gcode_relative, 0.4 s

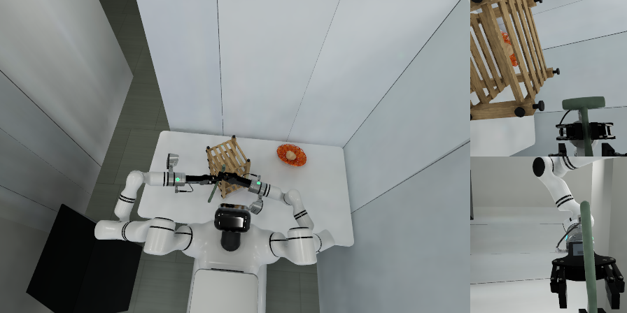R 286 64 400, 19 97 16, -4 -15 99, 12. L 261 77 397, 16 -94 -30, -9 -32 94, 46. Camera -153 -9 1412, 47 1 -88, 6 -100 2

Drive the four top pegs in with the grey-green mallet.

T1 G91 G1 X2.3 Y3.0 Z3.5 A0.0 B0.0 C0.0 S0.0
T2 G91 G1 X1.4 Y0.4 Z3.2 A0.0 B0.1 C0.1 S45.7
